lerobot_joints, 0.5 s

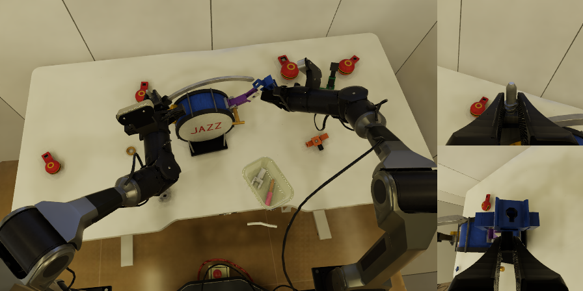R joints -3 107 -71 74 49 -47, 453 -173 171, 49 70 -52, 13 -65 -75, 12. L joints -47 103 -59 -70 -57 29, 436 115 227, 98 12 -16, 16 -95 28, 14. Camera -7 -15 868, 43 -3 -90, -7 -100 -1
{"right_j1.pos": -3.1, "right_j2.pos": 107.2, "right_j3.pos": -70.7, "right_j4.pos": 74.2, "right_j5.pos": 48.5, "right_j6.pos": -47.1, "right_grip.pos": 13, "left_j1.pos": -46.5, "left_j2.pos": 102.6, "left_j3.pos": -58.9, "left_j4.pos": -69.7, "left_j5.pos": -57.3, "left_j6.pos": 29.3, "left_grip.pos": 14}

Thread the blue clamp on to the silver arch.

{"right_j1.pos": -3.1, "right_j2.pos": 106.7, "right_j3.pos": -71.3, "right_j4.pos": 73.7, "right_j5.pos": 47.7, "right_j6.pos": -46.5, "right_grip.pos": 0, "left_j1.pos": -46.5, "left_j2.pos": 102.6, "left_j3.pos": -58.9, "left_j4.pos": -69.7, "left_j5.pos": -57.2, "left_j6.pos": 29.3, "left_grip.pos": 0}
